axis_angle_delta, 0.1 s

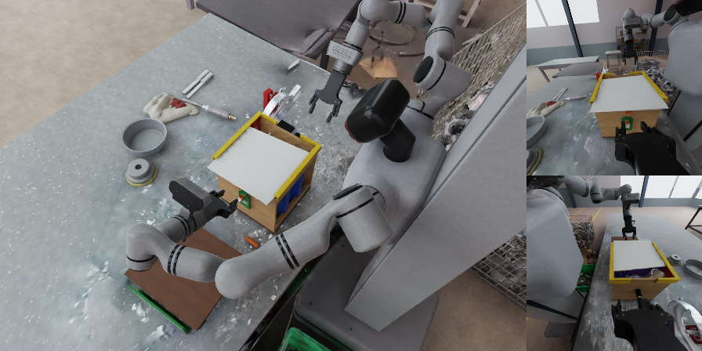R 258 -156 272, 3 64 -77, 100 -4 0, 59. L 334 237 229, 1 -83 -56, -100 3 -6, 43. Camera -27 595 1090, 31 -46 -83, -83 -56 0

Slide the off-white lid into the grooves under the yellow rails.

right position: 0.0 0.0 0.0; rotation: 0.85 -0.26 0.46 0.2; gripper: 6.0
left position: 0.1 -1.7 0.9; rotation: 0.28 0.95 -0.12 3.8; gripper: 4.3
